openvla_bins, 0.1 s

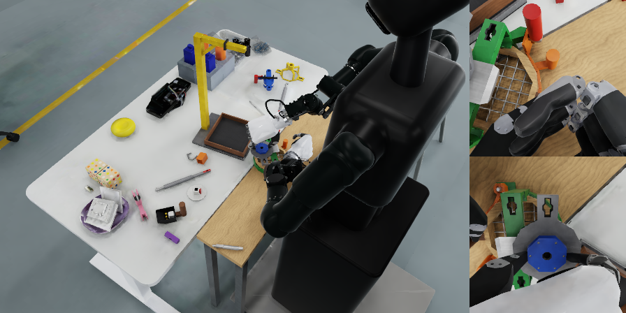R 94 -32 1379, 0 62 79, -99 12 -10, 43, tips -15 113 193, -15 181 201, -26 128 150, -48 134 143, -69 139 137. L 207 -16 1425, -21 19 96, 91 -32 26, 17, tips 57 136 191, 60 176 200, 60 135 146, 80 139 136, 101 145 128. Camera 1143, 0 -62 -78

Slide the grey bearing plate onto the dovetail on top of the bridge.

129 128 128 128 128 128 121 128 128 128 128 128 128 128 128 128 128 128 128 128 128 128 128 128 128 128 128 128 0 128 128 128 128 128 128 128 128 128 128 128 128 128 128 128
